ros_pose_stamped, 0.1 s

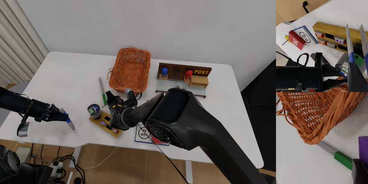R 346 117 69, 70 34 -63, -47 -44 -76, 13. L 214 285 129, 3 -75 -66, 59 54 -60, 21. Camera -1 -35 681, 55 6 -83, 10 -99 0
right_pose: {position: {x: 0.3463, y: 0.1170, z: 0.0688}, orientation: {x: -0.806, y: 0.403, z: -0.266, w: 0.341}}
right_gripper: {position: 0.0129}
left_pose: {position: {x: 0.2136, y: 0.2848, z: 0.1294}, orientation: {x: 0.279, y: 0.866, z: -0.390, w: 0.142}}
left_gripper: {position: 0.0211}

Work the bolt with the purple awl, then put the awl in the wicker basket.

right_pose: {position: {x: 0.3464, y: 0.1168, z: 0.0687}, orientation: {x: -0.806, y: 0.403, z: -0.266, w: 0.341}}
right_gripper: {position: 0.0000}
left_pose: {position: {x: 0.2107, y: 0.2883, z: 0.1153}, orientation: {x: 0.055, y: 0.879, z: -0.457, w: 0.128}}
left_gripper: {position: 0.0194}
